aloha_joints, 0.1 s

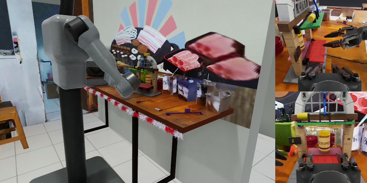R joints -32 59 -44 108 48 -5 58, 541 32 113, 94 25 -25, 26 -97 0, 64. L joints 36 -39 -1 -88 -26 16 59, 502 145 105, 27 -82 -50, -95 -31 0, 25. Camera -308 -1114 399, 57 78 -25, 81 -58 1
[0.631, -0.689, -0.016, -1.544, -0.445, 0.278, 1.030, 0.28, -0.557, 1.030, -0.776, 1.891, 0.845, -0.088, 1.020, 0.71]

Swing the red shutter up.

[0.631, -0.689, -0.016, -1.544, -0.445, 0.278, 1.030, 0.28, -0.573, 0.924, -0.851, 1.867, 0.781, 0.080, 0.888, 0.25]
